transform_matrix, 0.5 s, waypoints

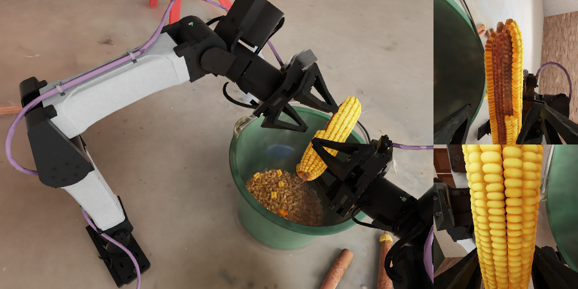R 327 107 365, -4 100 -4, 1 -4 -100, 46. L 373 153 386, 42 -81 -41, 7 -43 90, 73. Camera 35 6 725, 40 48 -79, 77 -63 1
right matrix: 0.999 0.015 -0.035 0.327 0.036 -0.044 0.998 0.107 0.013 -0.999 -0.045 0.365; gripper: 0.046
left matrix: 0.906 0.068 0.419 0.373 0.406 -0.425 -0.809 0.153 0.123 0.903 -0.413 0.386; gripper: 0.073

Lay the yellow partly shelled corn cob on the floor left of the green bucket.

right matrix: 0.999 0.014 -0.036 0.327 0.036 -0.045 0.998 0.106 0.013 -0.999 -0.045 0.366; gripper: 0.000
left matrix: 0.889 0.103 0.446 0.396 0.445 -0.426 -0.788 0.116 0.109 0.899 -0.424 0.363; gripper: 0.074
